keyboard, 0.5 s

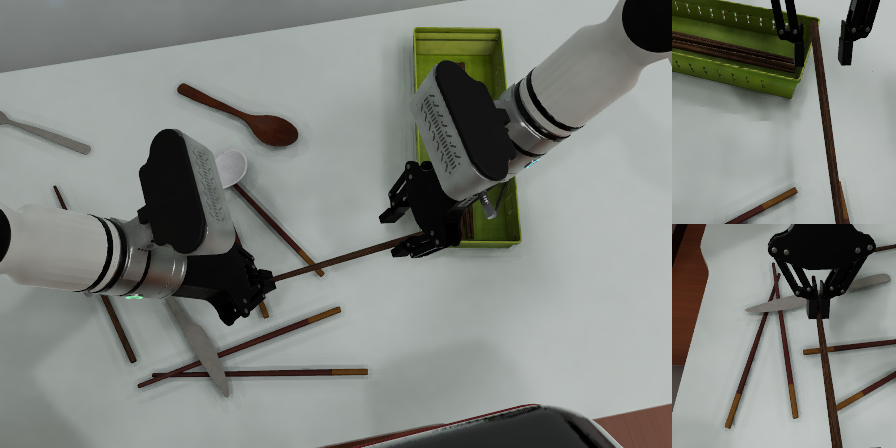R 63 641 257, -47 87 -14, -29 0 96, 31. L -74 668 212, 52 84 16, 30 0 -95, 4. Camera 781, 0 92 38, 100 0 0

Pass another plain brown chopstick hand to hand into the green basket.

R> a28 f22 s9 x31 L> x4
